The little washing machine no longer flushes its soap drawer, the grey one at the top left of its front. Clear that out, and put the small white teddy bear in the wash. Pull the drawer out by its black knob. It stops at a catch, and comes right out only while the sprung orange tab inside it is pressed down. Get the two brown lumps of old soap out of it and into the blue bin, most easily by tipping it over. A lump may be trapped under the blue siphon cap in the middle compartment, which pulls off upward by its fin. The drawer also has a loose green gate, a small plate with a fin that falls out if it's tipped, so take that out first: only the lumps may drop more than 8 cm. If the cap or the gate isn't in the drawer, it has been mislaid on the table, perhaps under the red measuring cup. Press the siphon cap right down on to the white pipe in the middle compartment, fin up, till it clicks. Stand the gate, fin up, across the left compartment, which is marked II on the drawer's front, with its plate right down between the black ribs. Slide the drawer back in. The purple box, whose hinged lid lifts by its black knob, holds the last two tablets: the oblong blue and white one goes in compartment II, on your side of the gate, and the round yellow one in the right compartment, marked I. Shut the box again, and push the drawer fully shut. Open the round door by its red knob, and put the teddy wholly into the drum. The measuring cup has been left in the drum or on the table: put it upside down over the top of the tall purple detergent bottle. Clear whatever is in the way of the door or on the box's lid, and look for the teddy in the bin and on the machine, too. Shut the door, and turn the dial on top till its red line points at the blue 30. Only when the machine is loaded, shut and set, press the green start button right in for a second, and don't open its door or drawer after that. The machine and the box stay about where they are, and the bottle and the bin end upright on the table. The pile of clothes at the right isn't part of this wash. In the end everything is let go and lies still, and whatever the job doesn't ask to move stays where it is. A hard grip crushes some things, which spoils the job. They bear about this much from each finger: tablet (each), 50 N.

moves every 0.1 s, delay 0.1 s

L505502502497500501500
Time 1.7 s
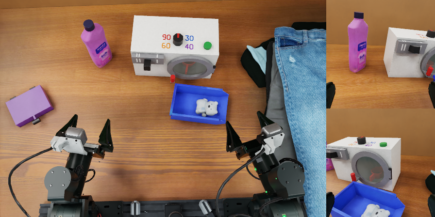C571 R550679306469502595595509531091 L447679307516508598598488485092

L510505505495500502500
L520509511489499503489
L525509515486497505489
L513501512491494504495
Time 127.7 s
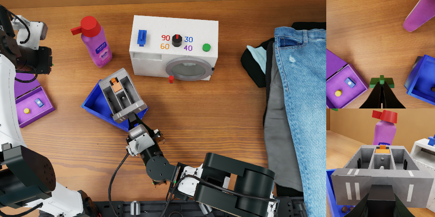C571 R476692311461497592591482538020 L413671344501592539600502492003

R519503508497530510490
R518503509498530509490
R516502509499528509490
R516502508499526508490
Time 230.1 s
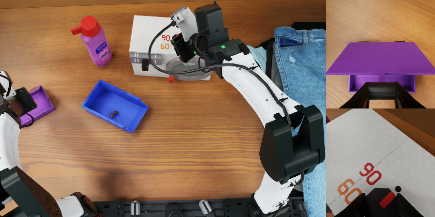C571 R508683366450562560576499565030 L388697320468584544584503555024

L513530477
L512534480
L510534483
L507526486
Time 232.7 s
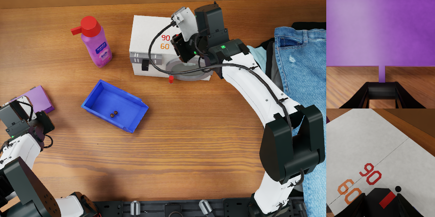C571 R508683366450562560576499565030 L392717313469584543584503554027

R501500501500505500500 L501501500499501500517
R502500502500510500500 L501500500500500500510
R504500502500515499500
R504500502500518499500
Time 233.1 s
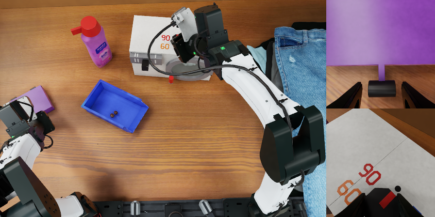C571 R508683366453562563579499561030 L392718312469585543585504553039

R504500502500520499500 L500499501
R504500502500520499500 L500498502
R504500502500521499500 L500498502
R505500502500521499500 L500498501
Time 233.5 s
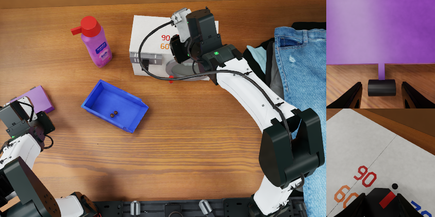C571 R508683366464562570588499547030 L392718312469585543585504553039

R504500501500521499500 L500498501
R504499501500521499500 L500499501
R503498502501521500500
R503498502501521500500
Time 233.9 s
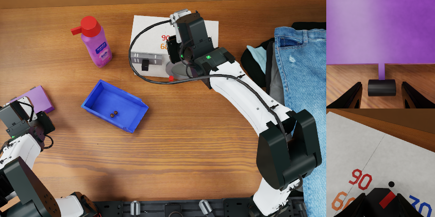C571 R508683366477562575595499531030 L392718312469585543584504554039

R503498503500521499500
R502498504500522499500
R502497505501522499500
R502497505502522499500
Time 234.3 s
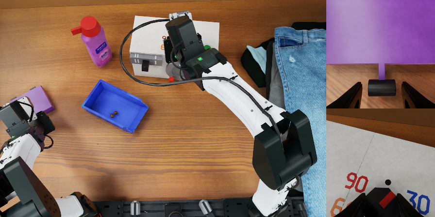C571 R508683365490563577599499513030 L392718312469585543584504554039

R502497505502522499500
R502497505503522499500
R501497505503521499500
R501497504503521499500
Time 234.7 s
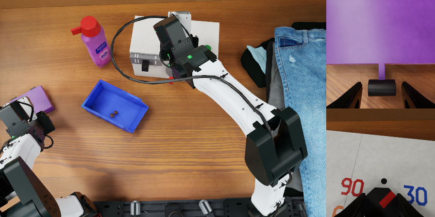C571 R508683365504564577600499495030 L392718312469585543584504554039

R501497504503522499500
R501497504504522498500
R500497504504521498500
R500497505504521498500
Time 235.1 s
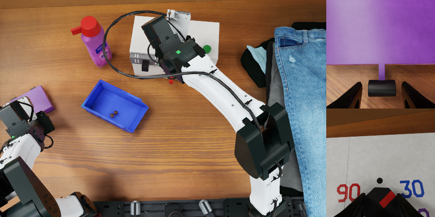C571 R508683365519565574597499476030 L392718312469585543584504554039

R499497505505521498500
R498497505505518497500
R497497505506514497500
R497497505505509497500
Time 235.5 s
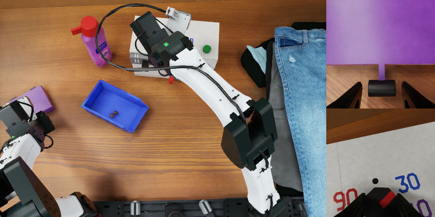C571 R508683365531565569592499460030 L392718312469585543584504554039

R497497505505506497500
R496497505505504496500
R497498505505503496500
R497498505505503496500
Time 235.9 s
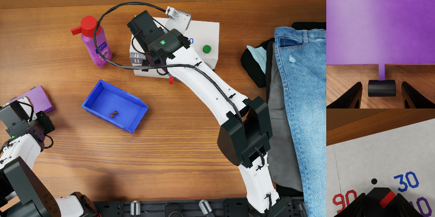C571 R508683365534565568590499457030 L392718312469585543584504554039

R497498505504502497500
R497498505503501497500
R497498504502499497500
R498499504501498497500
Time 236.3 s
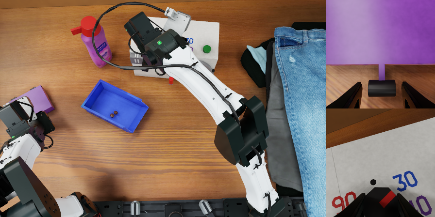C571 R508683366537563568588498453030 L392718312469585543584504554039

R498499503501497498500
R498499503501497498500
R498499503500497498500
R498499503500497498500
R498499503500497498500
R498499503500497498500
R498499503500497498500
R498499503500497498500
R498499503500497498500
R498499503500497498525 L501496498
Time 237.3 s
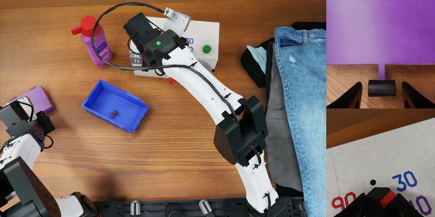C571 R508683366538562569588498453030 L392718312469585543584504554039

R498499503500497498525 L502492496
R500498502500499501514 L505483491
R504495502501502504500 L508478486
R503496502501503505500 L506472484500500500505
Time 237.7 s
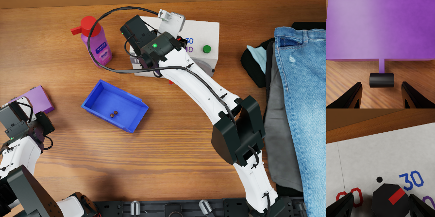C571 R507684366538561570590492458054 L395712309469585543584504554040

R502496501501502505500 L504471484500500500505
R501496501501502505500 L501475487
R502496501501502504500 L497475493501501501505
R502496501501502503500 L495476497502501501505
